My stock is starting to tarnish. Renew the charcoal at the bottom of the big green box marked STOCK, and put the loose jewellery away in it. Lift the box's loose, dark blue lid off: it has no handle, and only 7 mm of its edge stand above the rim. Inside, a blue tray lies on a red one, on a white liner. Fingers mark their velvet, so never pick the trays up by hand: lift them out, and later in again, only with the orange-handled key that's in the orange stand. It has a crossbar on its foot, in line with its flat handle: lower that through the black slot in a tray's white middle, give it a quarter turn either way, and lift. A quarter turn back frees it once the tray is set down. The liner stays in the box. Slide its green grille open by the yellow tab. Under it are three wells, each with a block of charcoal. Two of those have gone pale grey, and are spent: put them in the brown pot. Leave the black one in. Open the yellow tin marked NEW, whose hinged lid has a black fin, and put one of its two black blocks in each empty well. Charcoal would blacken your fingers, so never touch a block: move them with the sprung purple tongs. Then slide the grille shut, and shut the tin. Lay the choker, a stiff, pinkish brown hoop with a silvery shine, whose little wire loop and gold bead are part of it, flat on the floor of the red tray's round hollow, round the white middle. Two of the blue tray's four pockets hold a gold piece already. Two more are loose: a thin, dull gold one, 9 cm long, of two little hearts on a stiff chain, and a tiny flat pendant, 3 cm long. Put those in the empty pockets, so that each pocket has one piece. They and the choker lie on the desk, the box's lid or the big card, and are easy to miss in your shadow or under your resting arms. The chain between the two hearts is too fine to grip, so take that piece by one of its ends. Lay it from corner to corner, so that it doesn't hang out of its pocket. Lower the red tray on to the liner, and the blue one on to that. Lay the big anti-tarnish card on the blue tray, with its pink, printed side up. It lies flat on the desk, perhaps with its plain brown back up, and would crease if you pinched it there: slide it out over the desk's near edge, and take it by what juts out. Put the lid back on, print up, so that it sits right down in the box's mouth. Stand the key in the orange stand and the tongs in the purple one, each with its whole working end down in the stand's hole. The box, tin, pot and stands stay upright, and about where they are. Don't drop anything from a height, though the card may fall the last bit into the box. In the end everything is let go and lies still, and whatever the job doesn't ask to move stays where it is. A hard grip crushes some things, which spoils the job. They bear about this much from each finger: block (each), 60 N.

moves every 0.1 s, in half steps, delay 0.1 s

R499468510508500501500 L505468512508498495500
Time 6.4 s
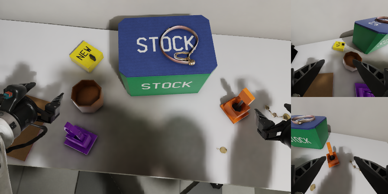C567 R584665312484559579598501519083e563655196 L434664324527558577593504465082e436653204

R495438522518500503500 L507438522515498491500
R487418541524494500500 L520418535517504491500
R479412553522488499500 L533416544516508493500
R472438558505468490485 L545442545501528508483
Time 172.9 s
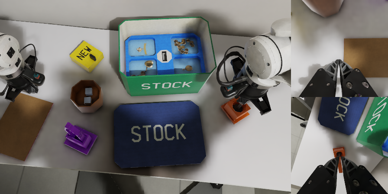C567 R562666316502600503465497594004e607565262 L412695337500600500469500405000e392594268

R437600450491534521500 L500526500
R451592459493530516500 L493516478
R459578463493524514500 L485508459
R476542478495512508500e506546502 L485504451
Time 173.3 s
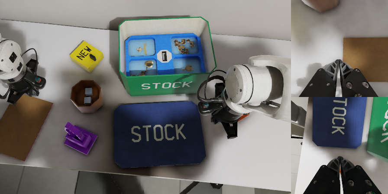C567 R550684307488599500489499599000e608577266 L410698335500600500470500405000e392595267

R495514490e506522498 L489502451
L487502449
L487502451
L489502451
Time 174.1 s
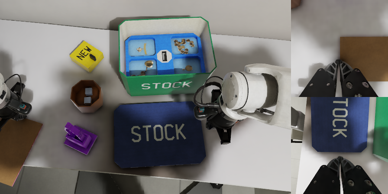C567 R548688305486599499492500600000e609582266 L404698316500600500470500405000e384593250

L501502490
hold
hold
hold
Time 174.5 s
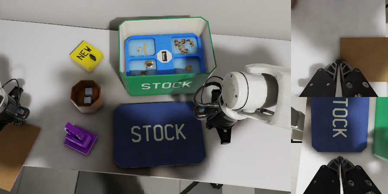C567 R548688305486599499492500600000e609582266 L404698313500600500470500405000e383593247

hold
L500488496502492500500
L502472494504484498500
L503460478510460493500
L503456462515438489500
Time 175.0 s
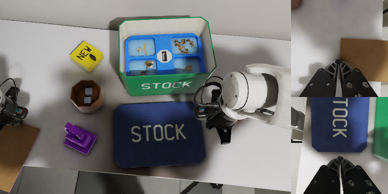C567 R548688305486599499492500600000e609582266 L403695311501600502481502402000e383592242

L505458450517430483514
L507456449519430481506
L503462448520432475500
L503468448524434468500
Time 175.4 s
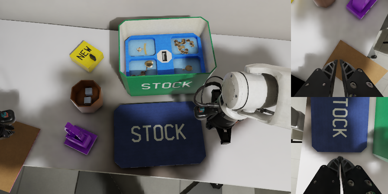C567 R548688305486599499492500600000e609582266 L403687301509598518534514407005e383591219

L499478448520434463500e542492379
L501482452517438457505e549494395
L491488453515440455506
L491492454515440451505
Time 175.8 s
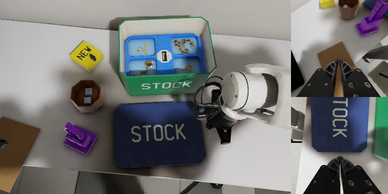C567 R548688305486599499492500600000e609582266 L403682290523589539576508436004e392591194

L485496459513442449505
L483500459511444447500
L481506459510446443506
L479510459510448439500
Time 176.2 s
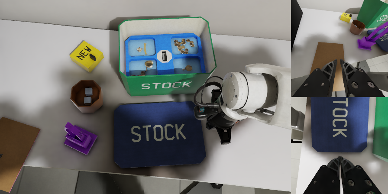C567 R548688305486599499492500600000e609582266 L401681281535573559593477472010e405596179

L475514462510450439506e533528480
L476516464510450439500e527530486
L475522462510454437507
L473526462512458433505
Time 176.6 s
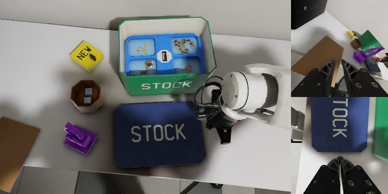C567 R548688305486599499492500600000e609582266 L398683274539549578577437501017e412604174

L470534464514460433508
L470542464514462433506
L470552466518466435510
L468560466520468437507
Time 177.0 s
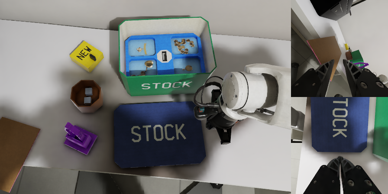C567 R548688305486599499492500600000e609582266 L393689267534520592535407508027e416617177

L472554474515474449507
L479544479510480463500
L487522489505490482500
L494510496
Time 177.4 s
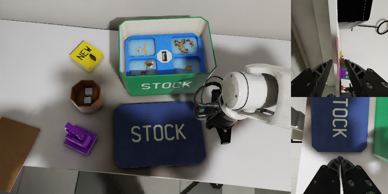C567 R548688305486599499492500600000e609582266 L389698262522501598501400500035e417631186

L496500500
hold
hold
L501498522
L507498542
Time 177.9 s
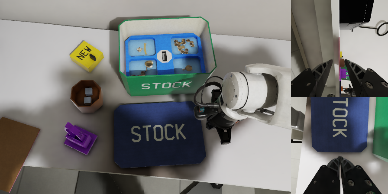C567 R548688305486599499492500600000e609582266 L389699262521501598500400501035e417632187

L512496553
L511496551
L504496532502498500465
L501496510502498500465
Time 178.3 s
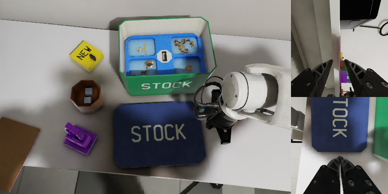C567 R548688305486599499492500600000e609582266 L391699272521501598500400501028e418634188

L500498500500500500479
hold
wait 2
L500474500
L500448500
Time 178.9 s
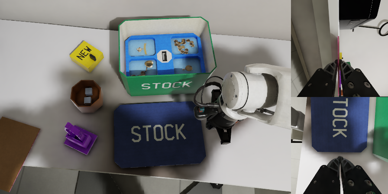C567 R548688305486599499492500600000e609582266 L391697272521500598500400501002e418633187

L502428502502500502498
L504422506500502504498
L511404513492512525498
L517386521483520547498
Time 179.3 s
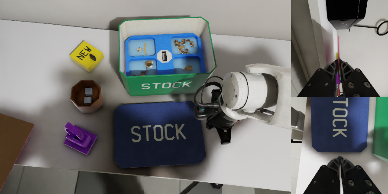C567 R548688305486599499492500600000e609582266 L391684273522504597505400503002e420623178

L524384530482526557498e505402456
L530396536480528561498e504410470
L531414540482530565498
L533428540483532569498
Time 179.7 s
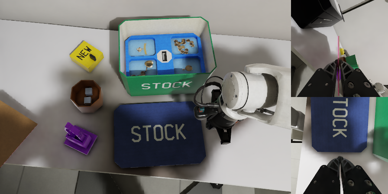C567 R548688305486599499492500600000e609582266 L394663278531531590547413514002e420604170

L533438542487534569498
L535444542491536569498
L533452544495536569498
L535454548497538568498
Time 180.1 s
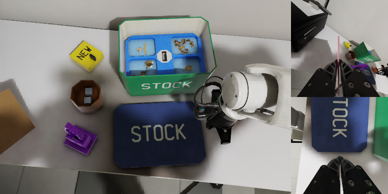C567 R548688305486599499492500600000e609582266 L399651287528556578587451504002e416592170

L539458550500540566498
L541462549502542566498e462462529
L546466553508544564498e458462535
L550468555510548559498
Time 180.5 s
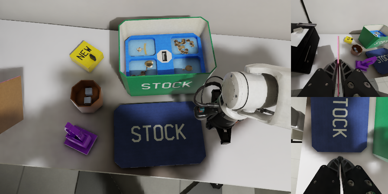C567 R548688305486599499492500600000e609582266 L406643297518567572597499477002e409585175

L554470557514552555498
L556472558518554555498
L564476556519554551498
L568478558519556547498
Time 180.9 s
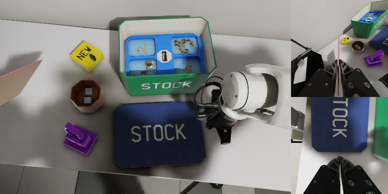C567 R548688305486599499492500600000e609582266 L418636311517566574568546443002e398581187

L572482557521560543498
L578484557523562539498
L578486557524564532498
L584486559524566526498
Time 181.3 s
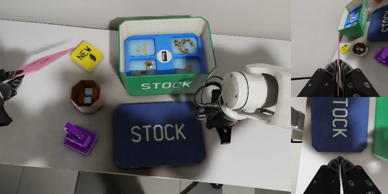C567 R548688305486599499492500600000e609582266 L433632322531560574525569433002e390580201

L586490558522566523498e463510607
L590490558523570520499e470518616
L596492556523570515499
L602492557521570511499
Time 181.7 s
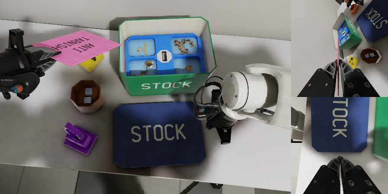C567 R548688305486599499492500600000e609582266 L454630334558555560479582446002e383584224

L606494557518568507499
L606492559516564503499
L610496557514558499499
L610500557512552497499
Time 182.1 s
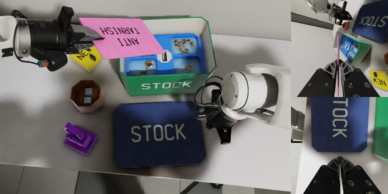C567 R548688305486599499492500600000e609582266 L479629343580551530455586476002e387595255

L604524553508542497499
L598544554506534498499e595560606
L567568538502520498499e576564565
L538580526500508496499
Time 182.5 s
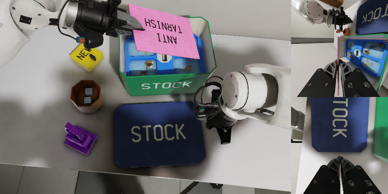C567 R548688305486599499492500600000e609582266 L503636353588548506452588497002e403607280

L513572513
L506556506
L498550506
L500550502
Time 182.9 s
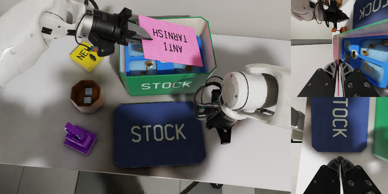C567 R548688305486599499492500600000e609582266 L505648355588547505453588498002e409614282

L498530500
L498508500
hold
hold
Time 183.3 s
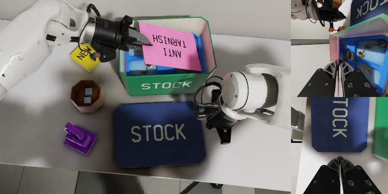C567 R548688305486599499492500600000e609582266 L505654355588547505453588497002e410616282

hold
L498498502500500500519
L498500502500500500519
L498500502500500500512
hold
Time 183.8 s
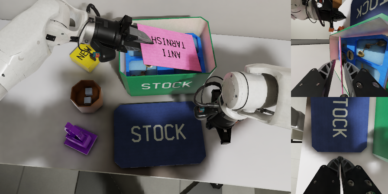C567 R548688305486599499492500600000e609582266 L505654355588548505453588497019e410616282

hold
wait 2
L488492499
L476486498
L470484498
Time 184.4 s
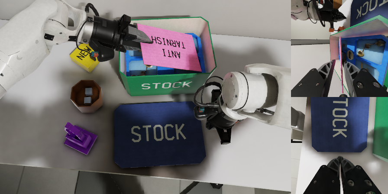C567 R548688305486599499492500600000e609582266 L503653355588547505453588497019e410616282

L472484498
L472484498
L472484498
L484490497e486480497
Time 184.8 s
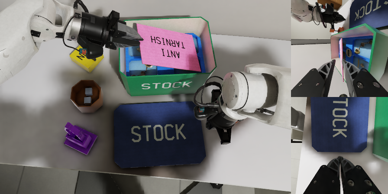C567 R548688305486599499492500600000e609582266 L497649355588547505453588497019e406613280

L496498498e492484501
L500502496
L500504496
hold
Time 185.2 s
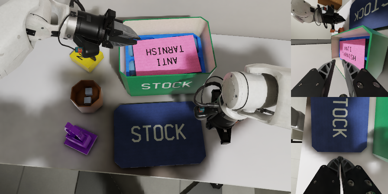C567 R548688305486599499492500600000e609582266 L496648355588547505453588497019e404611279

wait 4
L493506478490486507500
L483510457481474511500
L479510429475470518491
L481510419471464520491
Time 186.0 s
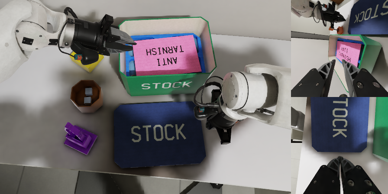C567 R548688305486599499492500600000e609582266 L492650350583554513449584481017e398608273

L482514415471464520492
L482518417471464520500
L483526421469462520491
L483532425469462520494
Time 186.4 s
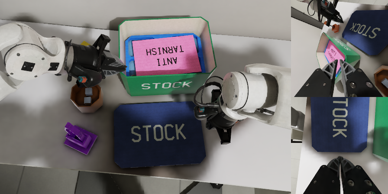C567 R548688305486599499492500600000e609582266 L487654335568570523448568448003e389601262

L485540429469462520500
L486546433469462520500
L486554435469462520500
L484560439469462520500
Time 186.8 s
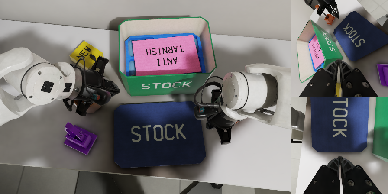C567 R548688305486599499492500600000e609582266 L482663322549584524460546420000e388601259

L486562441467462520500e515534519
L486562443467460520500e520540523
L486560445469460518500
L484560443469460518500
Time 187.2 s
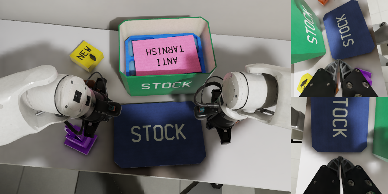C567 R548688305486599499492500600000e609582266 L478676310528595515483520404000e391605263

L483558451471466516500
L492532474485482509500
L485524489489478517500e535392578
L489514493493484513500e528432552
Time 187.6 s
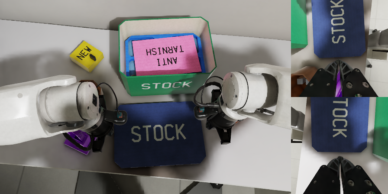C567 R548688305486599499492500600000e609582266 L476686300519598502502502400000e394601271

L484510501499492508500e513468521
L492502507
hold
hold
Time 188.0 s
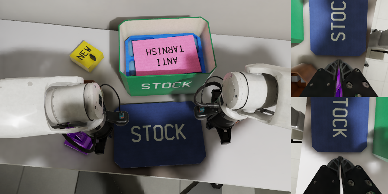C567 R548688305486599499492500600000e609582266 L475688300514599501507500400000e397594276

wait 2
R500522498500502500500 L500522504
R500544496 L500544506500502500500
R497548492 L498546502
R497540492 L498538502
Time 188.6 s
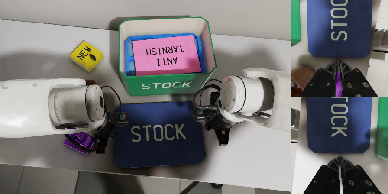C567 R548694305486599499493500600000e608585268 L475694301514599501506500400000e399595278

R500522496 L500520500e513496515
R500508498 L500508498e509490511
L500498504
hold
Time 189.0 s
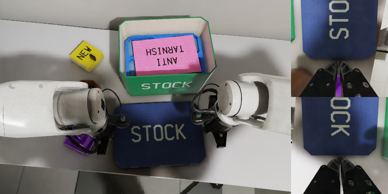C567 R548697305486599499493500600000e608587269 L475697301514599501507500400000e400595279

hold
R496500498 L508500499
R490500499500502500500 L512500501
R486500497 L514500501
R484500497 L512500501e519486521
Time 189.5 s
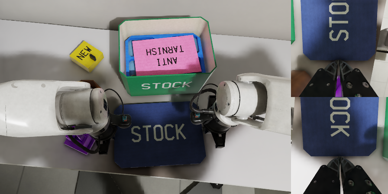C567 R547697305486599499494500600000e607587269 L476697301514599501506500400000e401595281

R486500497 L514500501e522480525
R486498499 L512498505
R486498499 L510498503
R488498499 L510498503
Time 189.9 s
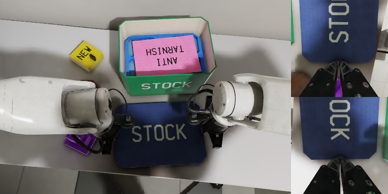C567 R546697305487599499495500600000e606588270 L478697301513599501507500400000e404593283

R488498497 L510498503
R488498497 L510496501
R488496497 L510496501
R488496497 L510496501
R488496497 L510496501
R488496497 L510496501
R488482497 L510482501
R488468497 L510468501
R488456499 L512454501
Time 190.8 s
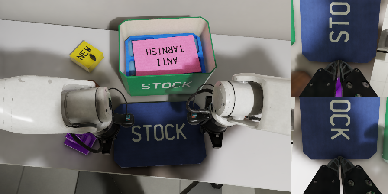C567 R545696304487599499495501600000e606587270 L477695301512599501507500400000e404592283

R488452499 L512452499e502456502
R490432501 L512432499e502444498
R488414501 L510414501
R488404503 L510410499
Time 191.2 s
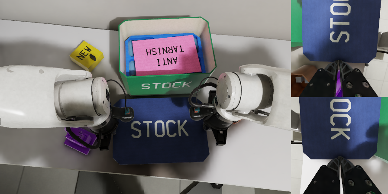C567 R545685304487599498495501600000e608582267 L477684301512599501508500400000e403583282

R490406501 L512410499
R490406501 L512408499e501434482
R488406501 L512408499e509418481
R489408511 L511410511
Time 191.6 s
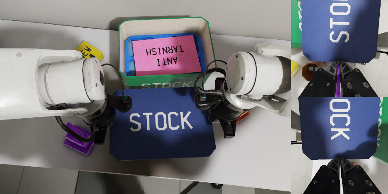C567 R545664304487599498495501600000e610573262 L477663301512599500508499400000e401571277

R489410519e499474488 L513414519
R493432547e488482507 L515436549
R495454571 L517456575e541448511
R495480580 L518480587e552454523
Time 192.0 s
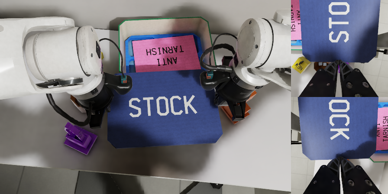C567 R546652311487599499496501600000e609569261 L478652307512599500507499400000e404562275

R496494584 L516494591
R495504582 L516502587
R495504582 L516504587
R495504582e461522547 L516504587
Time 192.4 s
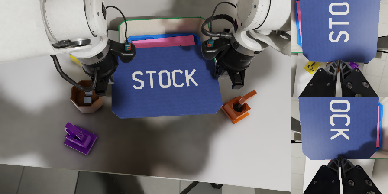C567 R548651329487599499495500600000e602568270 L480651326513599501507500400000e414557281

R495504582e457526547 L516504587e557502538
R493506583 L514504587e557508538
R494506585 L514504587
R495504580 L514506583
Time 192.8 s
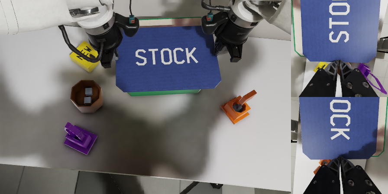C567 R549653347487599499495500600000e592572280 L481653344513599501507500400000e425558289

R495504578 L513504579
R493502545 L511502545
R489500513 L507498516
R490498499 L508498497
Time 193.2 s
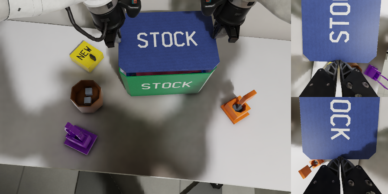C567 R550654359487599499495500600000e582576287 L482654356513599502507501400000e432562294

R490498499 L508500497
R488498497 L508500497
R488498497 L508500497
R490498499 L508498497
R490498499 L508498497
R488508499 L508508495
R488516499500496502500 L505518492498500500500
R488518497 L505518492
